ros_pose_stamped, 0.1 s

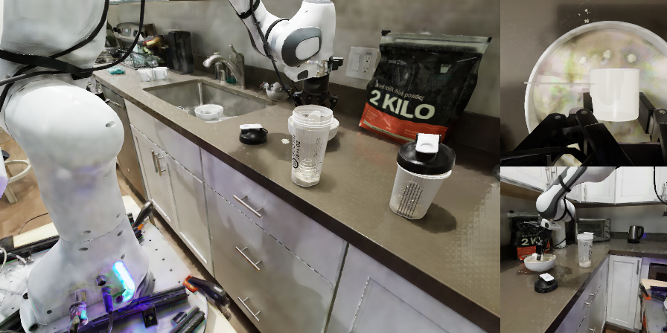R 675 29 73, 26 9 -96, 41 -91 2, 45. Camera -22 -468 387, 56 66 -51, 76 -65 -1
pose: {position: {x: 0.6748, y: 0.0290, z: 0.0731}, orientation: {x: -0.968, y: -0.210, z: -0.136, w: 0.019}}
gripper: {position: 0.0447}

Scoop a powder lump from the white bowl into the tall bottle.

pose: {position: {x: 0.6772, y: 0.0307, z: 0.0702}, orientation: {x: -0.967, y: -0.210, z: -0.141, w: 0.021}}
gripper: {position: 0.0041}
